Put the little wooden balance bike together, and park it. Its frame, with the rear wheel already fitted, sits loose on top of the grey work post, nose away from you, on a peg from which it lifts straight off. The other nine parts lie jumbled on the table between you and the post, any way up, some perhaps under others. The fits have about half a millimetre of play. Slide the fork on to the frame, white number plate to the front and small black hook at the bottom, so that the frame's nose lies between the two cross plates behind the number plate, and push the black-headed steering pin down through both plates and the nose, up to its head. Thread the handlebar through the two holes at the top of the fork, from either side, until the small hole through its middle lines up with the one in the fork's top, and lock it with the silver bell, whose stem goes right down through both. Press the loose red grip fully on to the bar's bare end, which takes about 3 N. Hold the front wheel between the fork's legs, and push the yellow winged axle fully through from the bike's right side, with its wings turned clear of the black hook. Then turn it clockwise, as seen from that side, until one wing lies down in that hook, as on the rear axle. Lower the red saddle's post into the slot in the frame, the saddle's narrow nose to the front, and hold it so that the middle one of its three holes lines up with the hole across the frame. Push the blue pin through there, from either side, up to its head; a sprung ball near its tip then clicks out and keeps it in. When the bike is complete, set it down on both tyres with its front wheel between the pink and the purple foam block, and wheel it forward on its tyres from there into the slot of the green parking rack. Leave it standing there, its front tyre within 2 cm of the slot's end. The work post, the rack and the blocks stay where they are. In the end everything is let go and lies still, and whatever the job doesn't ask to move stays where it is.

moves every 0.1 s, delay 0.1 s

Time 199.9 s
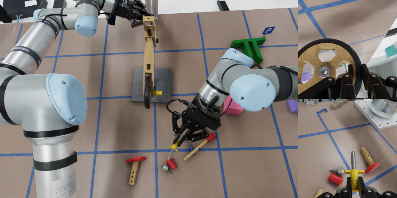C566 R509663283446562443417469546014 L494664420583555510504476597018

R443444529496511544490
R444440542498516545490
R448440557501522544490
R454442572503527541490
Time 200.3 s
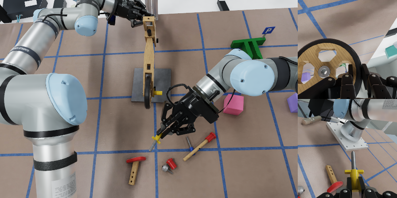C566 R495650290422535447438443554014 L494664420583555510504476597018

R462447587505533538490
R471455600508537532490
R481465611510541526490
R493477618511544519490
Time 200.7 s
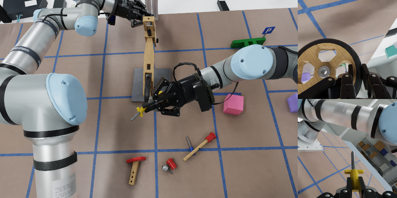C566 R486637310404509472475427563014 L494664420583555510504476597018

R504490622512546512490
R516504623512547505490
R526517620511546498490
R536530614510545491490
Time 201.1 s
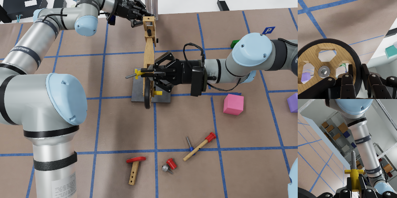C566 R486634339401499510507420559014 L494664420583555510504476597018

R544540605509542485490
R549547594507538480490
R553551581505534477490
R500500500500500500490
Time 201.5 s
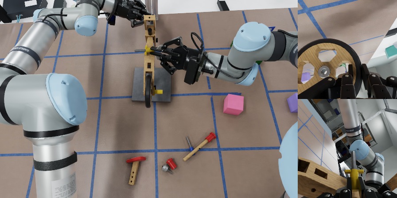C566 R493639360407504537516415550014 L494664420583555510504476597018

R500500500500500500490
R501500504
R502500505
R501500504
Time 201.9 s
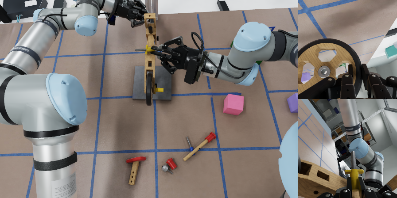C566 R493639359407504537516415550014 L494664420583555510504476597018

R501500502
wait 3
R501496501
R502492501
R508483501
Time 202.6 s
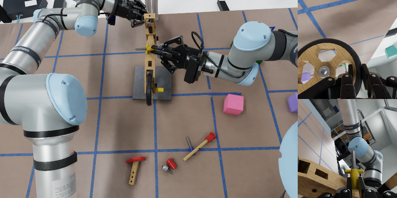C566 R493639360407504537516415550014 L494664420583555510504476597018

R514474500
R523461500
R532450500
R527458499
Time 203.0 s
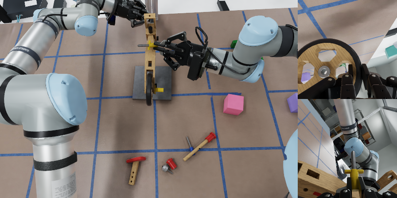C566 R497633360407505538516415550014 L494664420583555510504476597018

R520468499
R512481499
R506489499
R503494499
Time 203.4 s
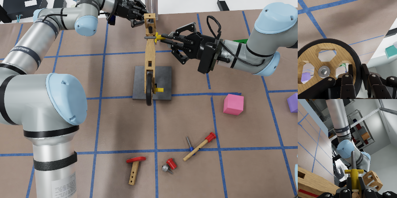C566 R502626360407505538516415550014 L494664420583555510504476597018

R501496499
R500497499
hold
hold
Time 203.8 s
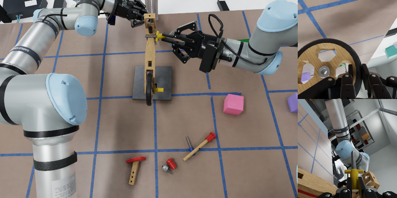C566 R502625360407504537516415550014 L494664420583555510504476597018

hold
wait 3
R500499500501498501490
R501497500501496503490
R503495500502493504490
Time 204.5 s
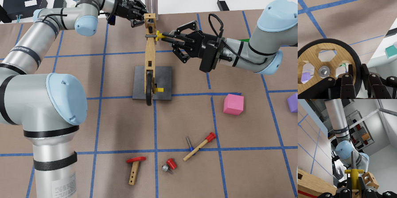C566 R502624360407504537516414549014 L494664420583555510504476597018

R505494500503491505490
R507495499504488504490
R510497498504485503490
R512501496504483501490
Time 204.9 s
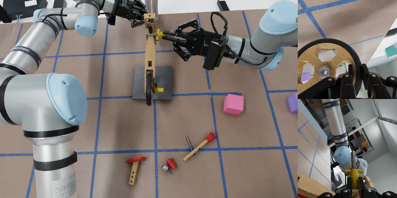C566 R503622360404499529515414548014 L494664420583555510504476597018

R516506496504482498490
R519512496503482494490
R522518498503483491490
R525524500502485487490
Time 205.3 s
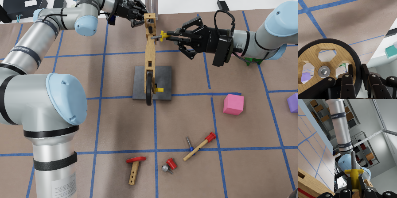C566 R507623359401500514507412547014 L494664420583555510504476597018

R528529503501487484490
R529532506501490483490
R529532508501493482490
R527530510500495484490
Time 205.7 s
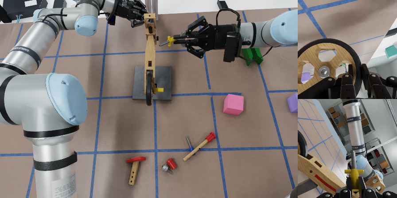C566 R513630359401512503490411545014 L494664420583555510504476597018

R524526510500497486490
R519520508500498489490
R513514506500499493490
R508508504500500496490
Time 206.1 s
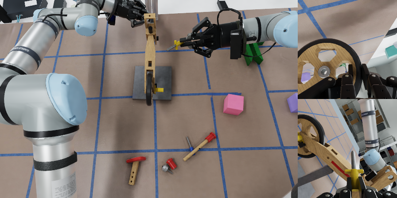C566 R518635361403523501479413545014 L494664420583555510504476597018

R505505502
R503503501
R502502501
R501502500
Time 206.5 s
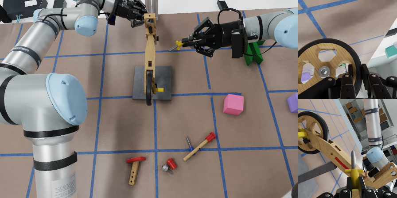C566 R519636362403525501478413544014 L494664420583555510504476597018

hold
R500502500
R500503502500500498490
R501506505500501497490
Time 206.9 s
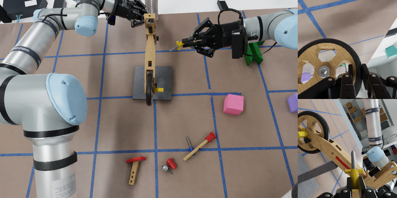C566 R519637362403525501478413545014 L494664420583555510504476597018

R502510508500502495490
R503514511500503493490
R504517514500504492490
R505519517500505490490
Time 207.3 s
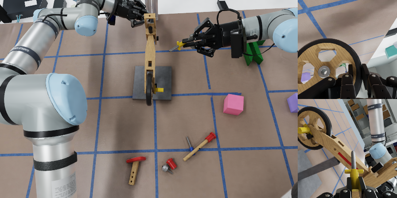C566 R520639364404529503475414545014 L494664420583555510504476597018

R506519520501507489490
R507519523501509489490
R508517525502511489490
R508515526502512490490
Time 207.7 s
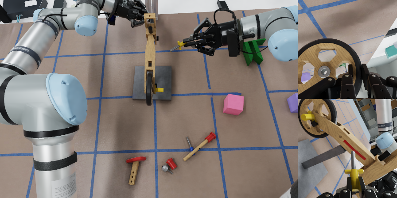C566 R522644369408538509470417546014 L494664420583555510504476597018

R508512525502513491490
R508509524503513492490
R508505523503514493490
R507502521503513494490
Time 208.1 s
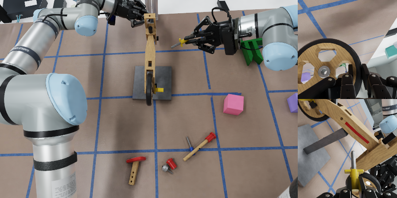C566 R524647375413545519469418548014 L494664420583555510504476597018

R506500518503512495490
R505499514502510497490
R503499510502507498490
R502499506501505499490
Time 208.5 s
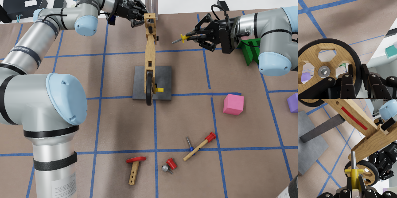C566 R526648379417547528470418550014 L494664420583555510504476597018

R500499503
hold
hold
hold
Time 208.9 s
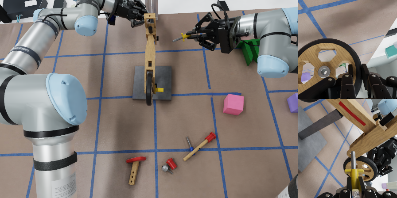C566 R526648380418548531471418550014 L494664420583555510504476597018

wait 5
R500500501
R499503503501501500490
R498507505501502499490
R496512509501505499490
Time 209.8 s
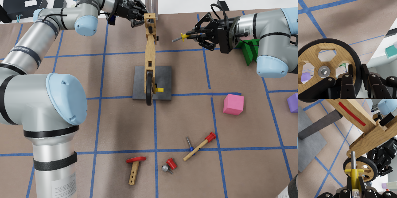C566 R526648380418548531471418550014 L494664420583555510504476597018

R495518511501507499490
R493522513502509499490
R491524514502511500490
R489525514503512500490
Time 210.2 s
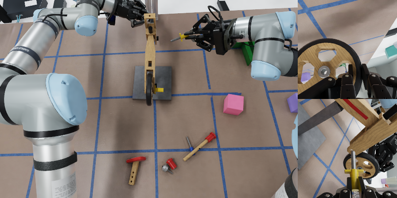C566 R524652383420548537473418550014 L494664420583555510504476597018

R488524513504513502490
R487523511504514503490
R486520509505514504490
R486518506505514506490
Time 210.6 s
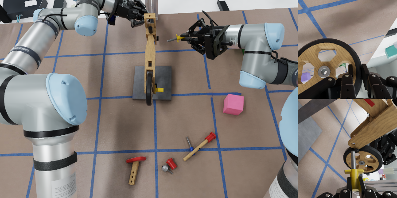C566 R521657386424546547480416550014 L494664420583555510504476597018

R486515503505514507490
R486512501505513508490
R487509498505512508490
R489507497505510508490
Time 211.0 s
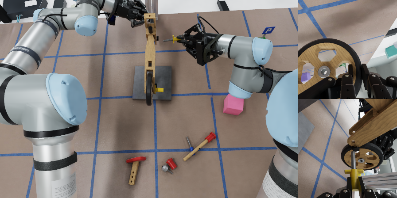C566 R518661387428539557490413548014 L494664420583555510504476597018

R491505496504508507490
R494503496503506505490
R496502497502504503490
R498501498501502502490
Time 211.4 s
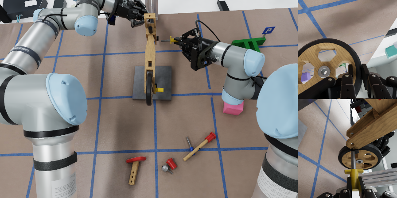C566 R516662386430534563498411545014 L494664420583555510504476597018

R499501499
hold
hold
hold
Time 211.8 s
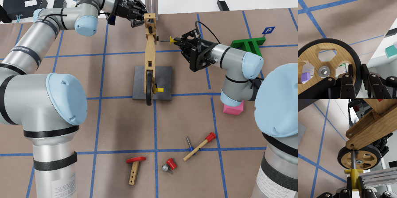C566 R516662386430533563499411545014 L494664420583555510504476597018

hold
hold
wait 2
L497499500500496500490
L495499500500493499490
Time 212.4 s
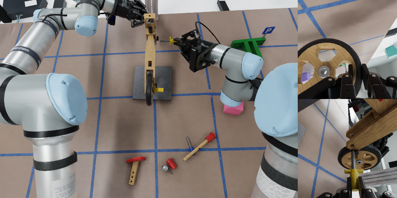C566 R516662386430532563499411545014 L494664420583555510504476597018

L495499500500493500490
L495498499500494500490
L496498498500496500490
L497498496
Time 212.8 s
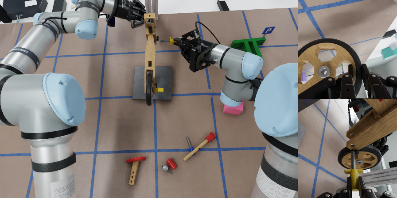C566 R516662386430533563499411545014 L493664420583555515499476597018

L498498494
L498498493
L498497491
L498497489
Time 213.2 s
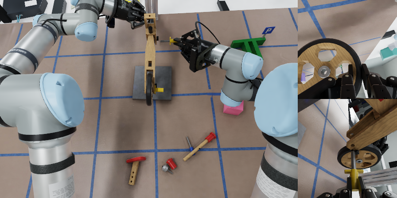C566 R516662386430533563499411545014 L493663418582554515498476597018

L498497488
L499497490
L499497490
L499497490
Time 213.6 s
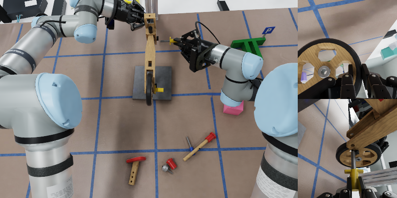C566 R516662386430533563499411545014 L493663415582554515498476597018

L499497490
L499497490
L499497492
L499498493
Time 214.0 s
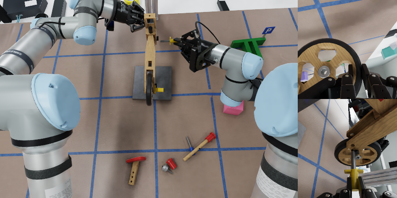C566 R516662386430533563499411545014 L493662413582554515498476597018

L499498493
L499498494
L498498494
L498498494
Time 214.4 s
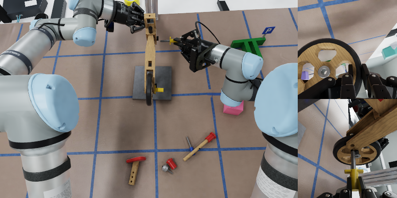C566 R516662386430533563499411545014 L493662411582554515498476597018

L498498495
L498498495
L499498496
L499498496
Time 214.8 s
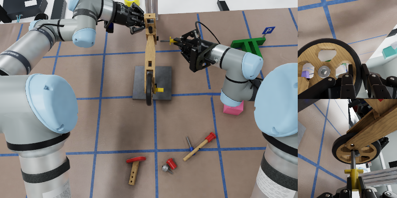C566 R516662386430533563499411545014 L492662410582554515498476597018

L499498497
L499498497
L499498496
L499498497
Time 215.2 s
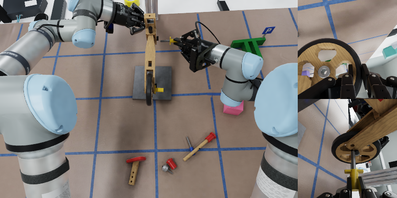C566 R516662386430533563499411545014 L492662409582554515498476597018

L499499496
L499499497
L499499496
L499499497
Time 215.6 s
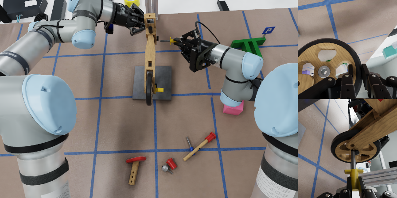C566 R516662386430533563499411545014 L492661408582554515498476597018

L499498498
L499499499
hold
hold
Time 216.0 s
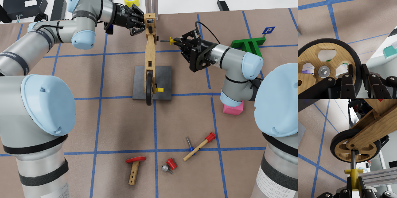C566 R516662386430533563499411545014 L492661408582554516498476597018

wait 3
L499499499
L499499498500499499490
L499499497
L499499497
L500499496
L500499497
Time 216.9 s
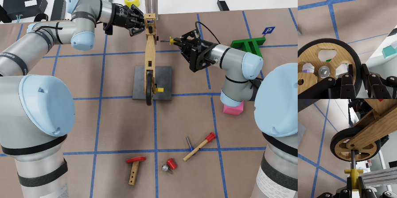C566 R516662386430533563499411545014 L492661407583554516497476597018

L501499496
L501499496
L501499496
L501499496
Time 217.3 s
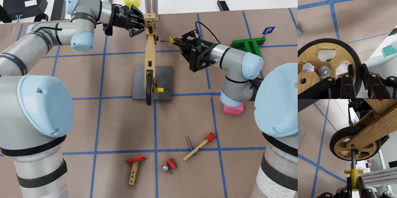C566 R516662386430533563499411545014 L492661406583554516497476597018

L501499496
L501499497
L501499497
L501499496
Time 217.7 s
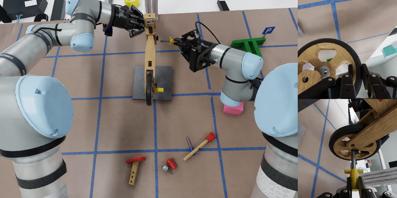C566 R516662386430533563499411545014 L492661405583554516497476597018

L501499496
L501499496
L501499496
L501499496
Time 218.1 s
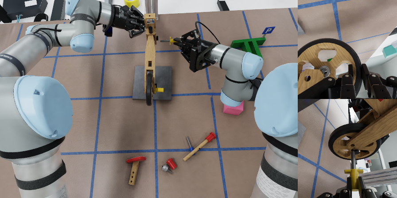C566 R516662386430533563499411545014 L492660404583554516497476597018

L501499496
L501499496
L501499496
L501499496
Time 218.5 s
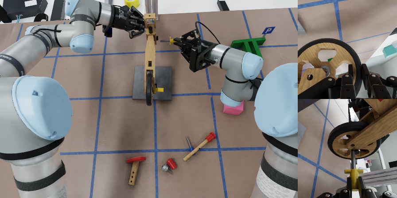C566 R516662386430533563499411545014 L492660403583554516497476597018

L501499496
L501500497
L501500496
L501499496
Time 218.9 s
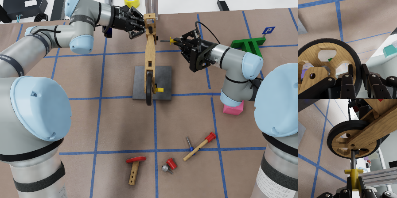C566 R516662386430533563499411545014 L492660403583554516497476597018

L500499496
L500499496
L500499496
L501499497
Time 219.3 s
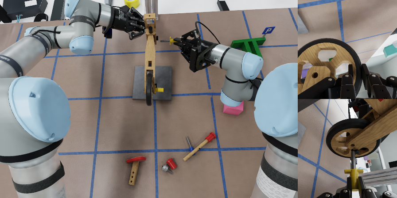C566 R516662386430533563499411545014 L492660402583554516497476597018

L501499497
L501499497
L501499496
L501499496
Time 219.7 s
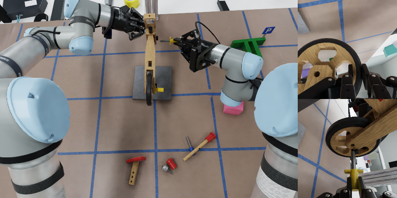C566 R516662386430533563499411545014 L492660401583554516497476597018

L501499495
L501499496
L501499496
L501499496
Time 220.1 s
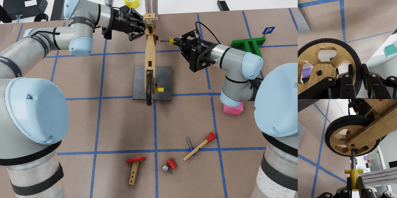C566 R516662386430533563499411545014 L492659400583554516497476597018

L501500496
L501500497
L501500498
hold
